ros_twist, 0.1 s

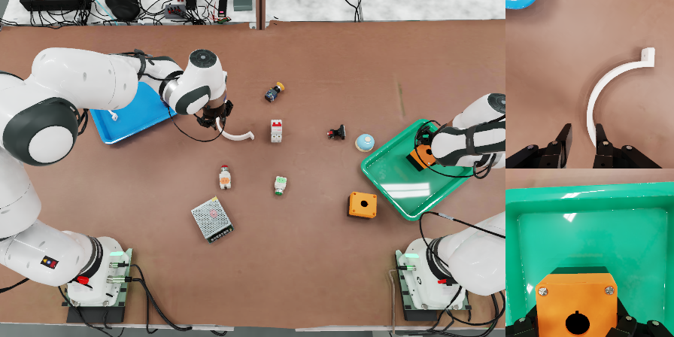R 343 -565 61, 0 1 -100, -82 -58 -1, 72. L 464 157 71, -1 1 -100, 57 -82 -1, 30. Camera -76 2 1064, 35 3 -94, 1 -100 -3

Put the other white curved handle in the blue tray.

right_twist: {linear: {x: 0.000, y: -0.001, z: -0.013}, angular: {x: 0.00, y: 0.00, z: 0.00}}
right_gripper: {position: 0.032}
left_twist: {linear: {x: 0.000, y: 0.000, z: -0.055}, angular: {x: 0.00, y: 0.00, z: 0.00}}
left_gripper: {position: 0.030}
